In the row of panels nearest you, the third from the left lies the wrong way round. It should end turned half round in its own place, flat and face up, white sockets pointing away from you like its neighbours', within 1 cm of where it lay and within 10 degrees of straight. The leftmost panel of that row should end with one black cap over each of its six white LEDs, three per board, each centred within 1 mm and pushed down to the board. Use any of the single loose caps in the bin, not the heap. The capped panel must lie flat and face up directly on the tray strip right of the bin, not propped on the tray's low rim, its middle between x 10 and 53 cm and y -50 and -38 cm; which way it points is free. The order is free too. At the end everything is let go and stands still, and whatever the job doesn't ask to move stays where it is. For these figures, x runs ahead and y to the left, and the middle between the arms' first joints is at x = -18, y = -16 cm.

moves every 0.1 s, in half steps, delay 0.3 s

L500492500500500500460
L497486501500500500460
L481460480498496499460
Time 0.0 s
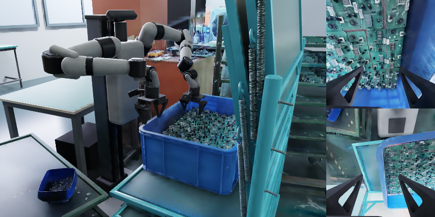C520 R489603498498600499558502582089e408540483 L538625580496600502416495554090e526535652

L469440461499492497466
L459420441497490496481e520476452
L451412431495488496495e526476439
L473444454496496494500
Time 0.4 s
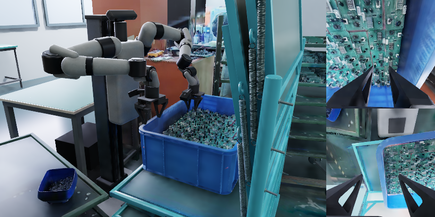C520 R489603498498600499558502582089e408540483 L537620578497600502414496552031e526534651

L487484481
L495506502
L496506503
L496506503
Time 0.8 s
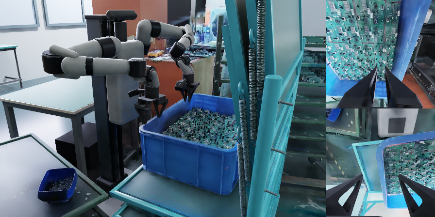C520 R489603498498600499558502582089e408540483 L530606568500600500412500547019e529530643

L497506501
L497504501
hold
hold
hold
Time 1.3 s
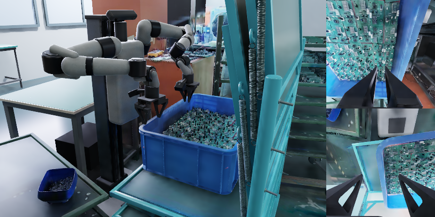C520 R489603498498600499558502582089e408540483 L530606568500600500412500547019e529530643

hold
L497504496e503502495
L493510488498500504500e507504486
L486520478499502506500e512506475
L477526465497504505500e517510459
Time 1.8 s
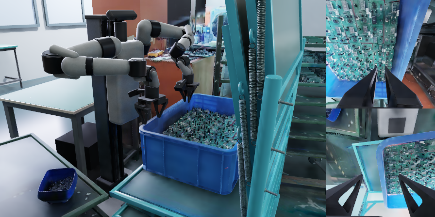C520 R489603498498600499558502582089e408540483 L530606568500600500412500547019e530531643

L468530454496504505500e520510448
L463534447496506505500e520508439
L459534446497504505500e517508431
L459532446e515506425
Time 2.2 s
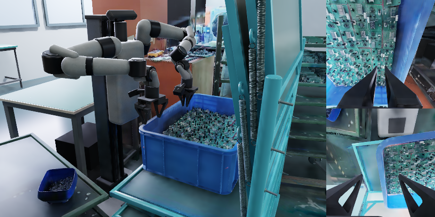C520 R489603498498600499558502582089e408540483 L526612564496600499412497547019e532532638

L461530446e510502423
L464528450499500497500e505500423
L470524455500498496500e500498425
L477520460501496494500e495496429
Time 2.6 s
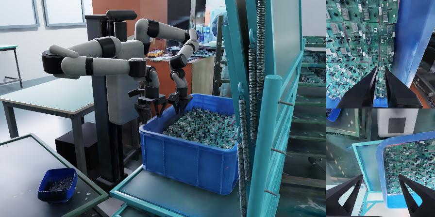C520 R489603498498600499558502582089e408540483 L519620554493600498412495548019e535534624

L481516465502496492500e492496437
L487510472502496490500e492496446
L490506478502498492500e493496459
L495502487e494496475
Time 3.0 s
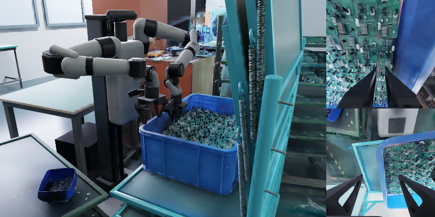C520 R489603498498600499558502582089e408540483 L513626547496600499411497545019e535534611

L499498493e496496489
L502498496
hold
hold
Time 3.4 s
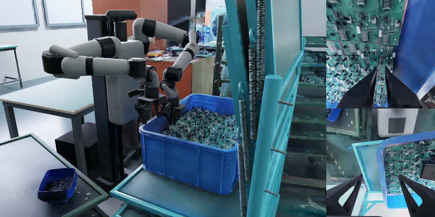C520 R489603498498600499558502582089e408540483 L511627544500600500410500543019e534534604

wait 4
L497504501
L499506502
L498510504
L499510502
L499512502
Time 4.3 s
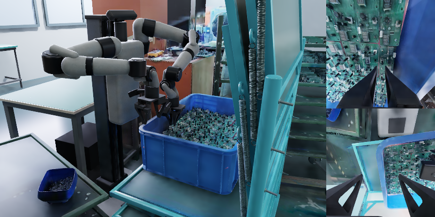C520 R489603498498600499558502582089e408540483 L512628543500600500410500544019e534534603

L499512502e496494494
L499512502e495492491
L502506501
L501502498
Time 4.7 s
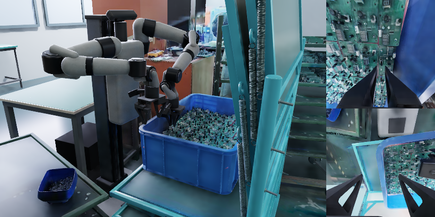C520 R489603498498600499558502582089e408540483 L511629544500600500410500543019e534534603

L501506498
L500510500
L500510500
L499512502e497496492
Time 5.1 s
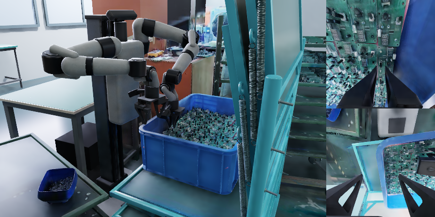C520 R489603498498600499558502582089e408540483 L511631544500600500410500543019e533534602

L501512498e496494489
L503508499
L500506496
L500508500
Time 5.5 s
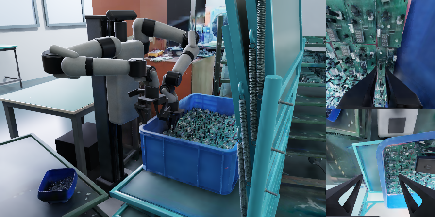C520 R489603498498600499558502582089e408540483 L511633545500600500410500543019e533534601

L500506500
L499504502
hold
hold
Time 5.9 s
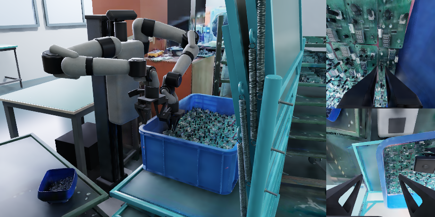C520 R489603498498600499558502582089e408540483 L511634544500600500410500543019e533534600

L500502500500498500481
L500502500500498500481
L500502500500500500494
L500500500500500500495
L498500499500500500495
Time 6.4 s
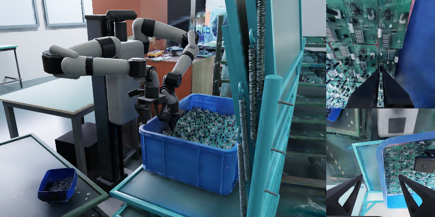C520 R489603498498600499558502582089e408540483 L511634544500600500410500543006e533534601

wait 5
L500472500
L500444500
L529424500
L564422501
L557452507500544496495
L521478503500588496495
